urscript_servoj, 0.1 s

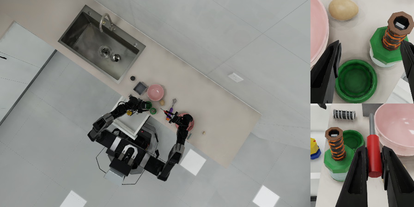R joints 12 136 -110 19 67 -43, 472 -100 188, 12 96 -26, 99 -13 0, 11. L joints -26 123 -89 5 -30 25, 443 52 150, 39 -73 -56, -88 -47 -1, 50. Camera 422 -28 1478, 5 3 -100, 49 -87 0
servoj([0.2058, 2.3816, -1.9192, 0.3329, 1.1756, -0.7491]) # right
rq_move(226) # right
servoj([-0.4569, 2.1502, -1.5453, 0.0882, -0.5183, 0.4289]) # left
rq_move(117) # left

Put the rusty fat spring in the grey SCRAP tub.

rq_move(255) # right
servoj([-0.5220, 2.1413, -1.5458, 0.1118, -0.5012, 0.4168]) # left
rq_move(121) # left
